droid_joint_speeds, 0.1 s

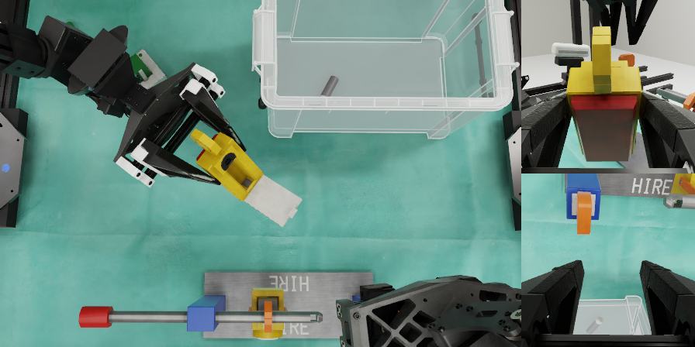R joints 30 3 4 -5 78 -64, -181 -128 225, 3 14 -99, -10 99 13, 38. L joints 21 18 48 53 -92 -19, -23 52 203, -57 -78 26, -81 59 -1, 44. Camera -132 2 687, 19 1 -98, 1 -100 -1

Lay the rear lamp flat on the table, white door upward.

[-0.06, -0.08, 0.22, -1.06, -0.51, -0.66, 0.19, 0.00, 0.00, 0.00, 0.00, 0.00, 0.00, 0.51]
